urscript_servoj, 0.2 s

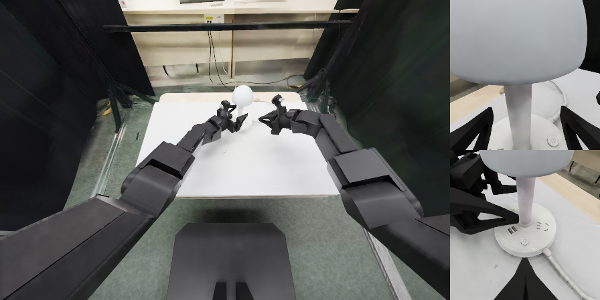R joints -30 18 17 -58 -17 52 19, 654 -124 91, 49 73 -48, 83 -56 -1, 0. L joints 35 1 -26 36 2 -29 23, 700 -38 91, 67 -74 -2, -74 -67 0, 66. Torso joints 100. Base. Camera 216 26 585, 51 0 -86, 0 -100 0
servoj([-0.5178, 0.3202, 0.3042, -1.0055, -0.2985, 0.8989, 0.3359]) # right
rq_move(255) # right
servoj([0.6063, 0.0100, -0.4513, 0.6296, 0.0425, -0.5085, 0.4066]) # left
rq_move(87) # left
set_torso([0.100])
set_base([0.000, 0.000, 0.0000])

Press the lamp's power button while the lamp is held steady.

servoj([-0.5029, 0.3378, 0.2929, -1.0323, -0.3116, 0.9052, 0.3463]) # right
servoj([0.5375, -0.0327, -0.4382, 0.7201, 0.0568, -0.5211, 0.3700]) # left
rq_move(85) # left
